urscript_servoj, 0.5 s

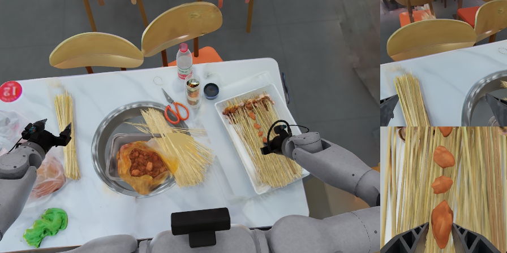R joints -20 -8 -20 -107 92 24 -7, 370 -289 75, 40 26 -88, 29 -95 -15, 20. L joints 76 11 -44 -100 -88 1 -10, 457 430 233, 79 -20 -58, -25 -97 -2, 82. Camera 9 17 1285, 35 -2 -94, -10 -100 -1
servoj([-0.3515, -0.1455, -0.3452, -1.8755, 1.6020, 0.4157, -0.1239]) # right
rq_move(193) # right
servoj([1.3329, 0.1934, -0.7665, -1.7502, -1.5401, 0.0224, -0.1697]) # left
rq_move(0) # left

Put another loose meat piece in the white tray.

servoj([-0.3625, -0.1706, -0.3526, -1.8394, 1.5959, 0.4005, -0.1042]) # right
rq_move(205) # right
